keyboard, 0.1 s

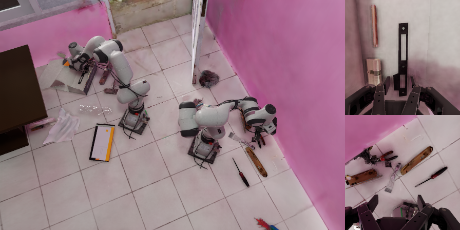R 579 1900 810, 0 100 -1, -19 -1 -98, 89. L -757 2193 1519, 0 100 1, -98 0 22, 50. Camera 2214, 1 90 45, 100 -1 0

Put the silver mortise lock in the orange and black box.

L> r10 s1 z16
